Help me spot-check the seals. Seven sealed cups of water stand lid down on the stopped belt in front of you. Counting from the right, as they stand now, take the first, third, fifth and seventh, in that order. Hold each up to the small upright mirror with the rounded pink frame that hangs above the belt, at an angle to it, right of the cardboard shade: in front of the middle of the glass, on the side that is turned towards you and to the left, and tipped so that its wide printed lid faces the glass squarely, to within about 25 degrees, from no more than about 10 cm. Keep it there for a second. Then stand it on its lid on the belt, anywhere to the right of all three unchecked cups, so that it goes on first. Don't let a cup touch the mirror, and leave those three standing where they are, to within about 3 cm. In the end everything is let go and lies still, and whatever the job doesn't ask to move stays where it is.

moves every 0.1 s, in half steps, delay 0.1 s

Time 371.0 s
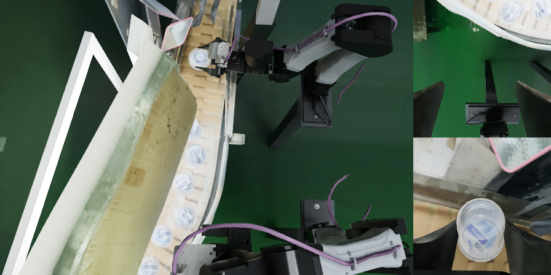C576 R490750372405517525520475595053 L507702232452587503505500600087

R476566537437528497490
R481564522457518499490
R483562509472510501490
R488552500484506501490
R492544499490504500490
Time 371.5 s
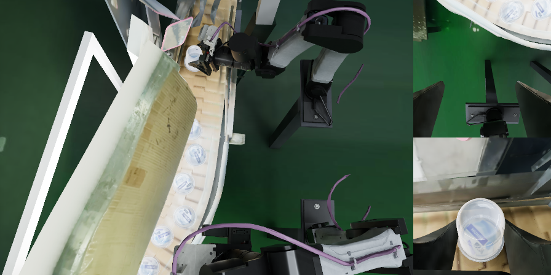C576 R486762377408525530531498595053 L507702232452587503505500600087

R496528501492502499490
R498518500494502499490
R500512500494502499490
R500512500
R500512500
R500512500
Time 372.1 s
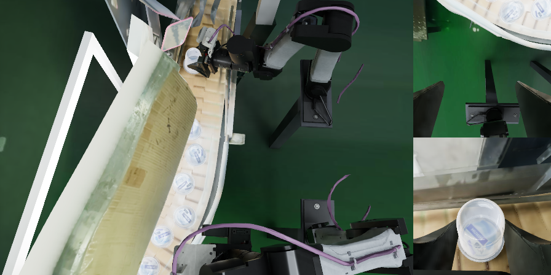C576 R485764376408526530531499595053 L507702232452587503505500600087

R500510500
R498506500
hold
hold
hold
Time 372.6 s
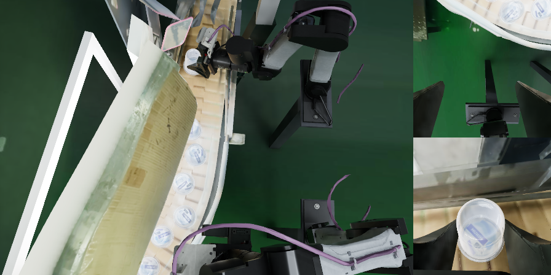C576 R485765376409527530532501595053 L507702232452587503505500600087

hold
R502508502
R502514502
R502516500499500496524
R506516499499500494524
R506514499499500494519
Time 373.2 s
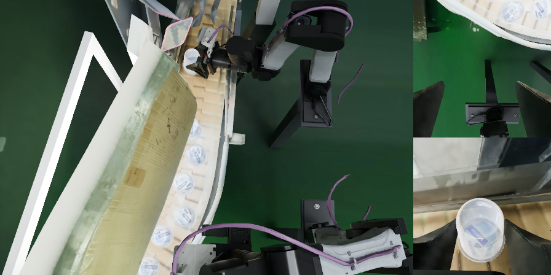C576 R484764377408524531532502595075 L507702232452587503505500600087

R510518498499500494500
R510518498499500492500
R510518498501500492500
R514492498501500494500
R515462495502500498500
R529416491
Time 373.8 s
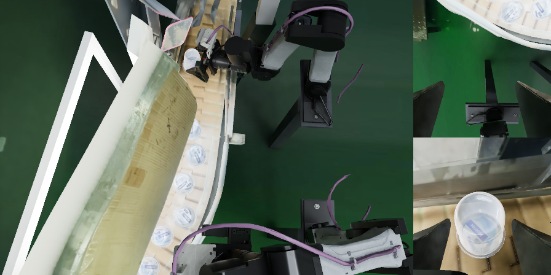C576 R486767376410531530532500595076 L507702232452587503505500600087

R538384487504500510500
R548390461503496508500
R554410438503492504500
R552438404500484498500
R549454386499480496500
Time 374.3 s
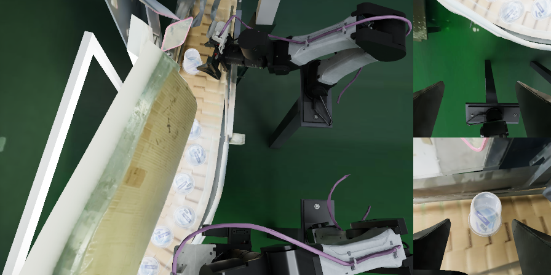C576 R496749367409533525527500596076 L507702232452587503505500600087

R538466369497478494500
R530472361497478494500
R517478355495480495500
R509484354495482495500
R495498359497486492500
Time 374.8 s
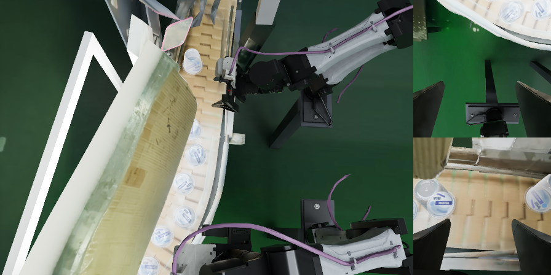C576 R502747331409542501501500600076 L507702232452587503505500600087

R488512362496486490500
R480518374498488490500
R473520383499488492500
R467518406499490494500
R466518421499490496500
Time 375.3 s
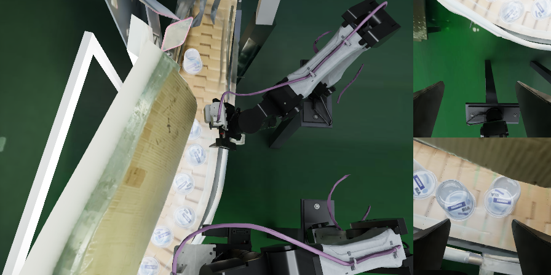C576 R498753309414550492491499600076 L507702232452587503505500600087

R479506451500494500500
R492498469498494502500
R501490482
R501490484
R503492483
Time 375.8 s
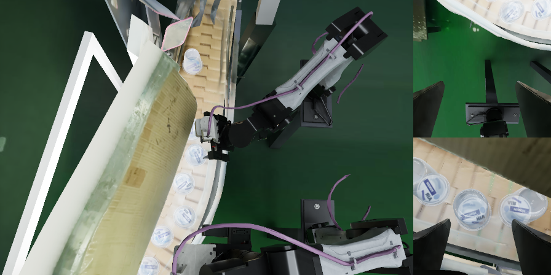C576 R495755305415551491490499599076 L507702232452587503505500600087

R503492483
R502492487
R501494492
R499496496
hold
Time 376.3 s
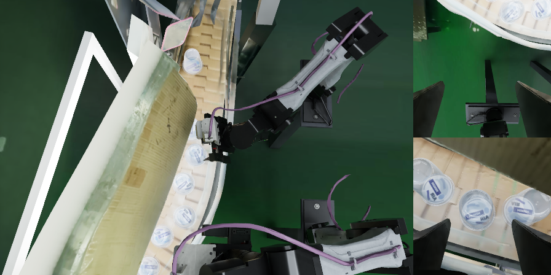C576 R495754303414550490488500599076 L507702232452587503505500600087

hold
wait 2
R494508499
R487516496
R481536497502502498500
R476550500
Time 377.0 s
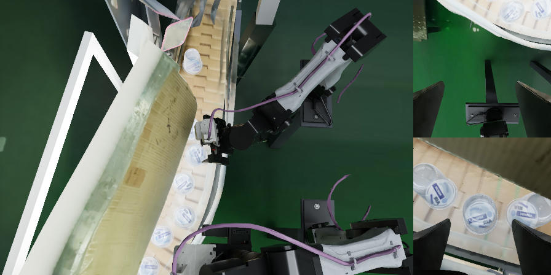C576 R493755301413549489488501599076 L507702232452587503505500600087

R472558503
R472558505
R479548506
R485538507504500497500
R489520508
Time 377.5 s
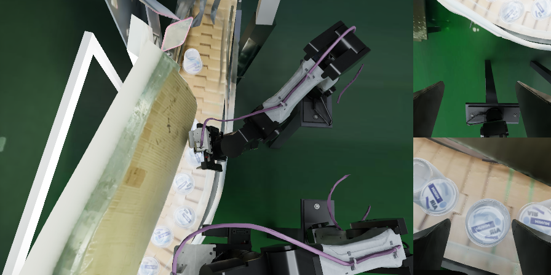C576 R489764298414549488487502599076 L507702232452587503505500600087

R492512512
R495510515
R495510515
R495508515
R495510515
R496508513
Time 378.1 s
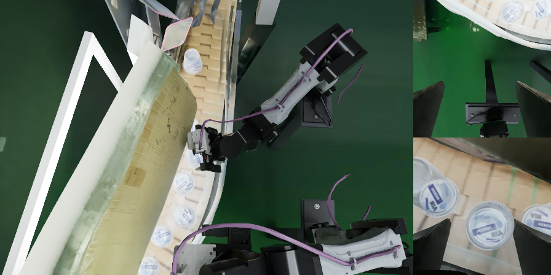C576 R489765298414549488487501599076 L507702232452587503505500600087

R499506508
R501504504
R501502504
R501502504
hold
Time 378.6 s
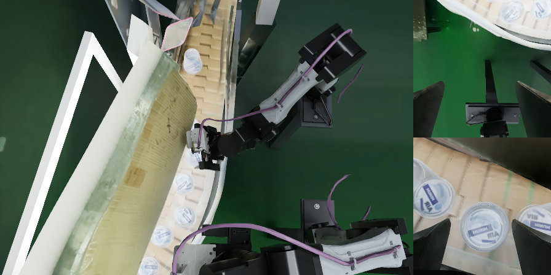C576 R488766299414550489487500599076 L507702232452587503505500600087

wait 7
R502502500502500500460
R502502500502500500460
R502502500502500500471
R502502500500500500477
R502502500500500500477
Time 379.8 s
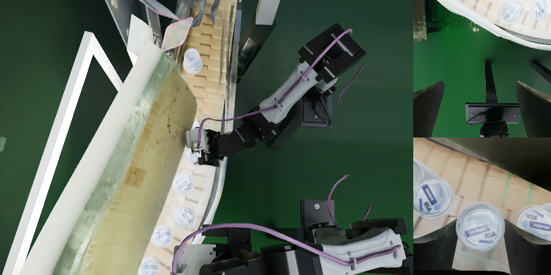C576 R488766299414550489487500599053 L507702232452587503505500600087

R502502500500500500477
R504482501500498502490
R506462501499498504490
R527432503508496509490
R546406506515494514490
R558378520528492523490
R569370535541492527490
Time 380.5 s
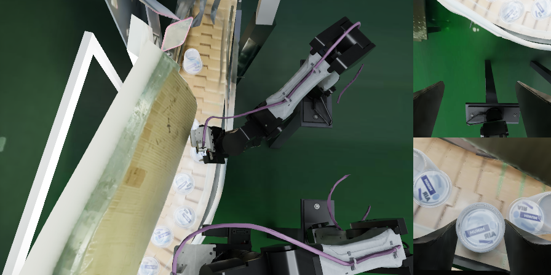C576 R495757301414550490483492598053 L507702232452587503505500600087

R566378566558492530490
R560386589569492533490
R546394612581492534490
R538398623590490537490
R517410633596488538490
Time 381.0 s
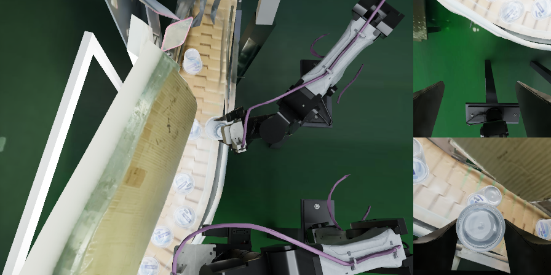C576 R506737316407536499480451585053 L507702232452587503505500600087

R502420636600486537490
R475434634602484535490
R459448625605480530490
R444464599600472527490
R436472572594464524490
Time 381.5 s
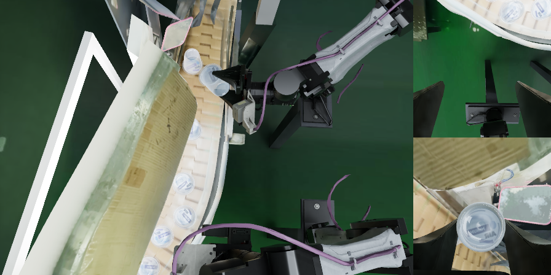C576 R500723345401508509497411546053 L507702232452587503505500600087

R434482540580462518490
R436494515569460512490
R461500488546464506490
R484498476529472503490
R499488474515480505490
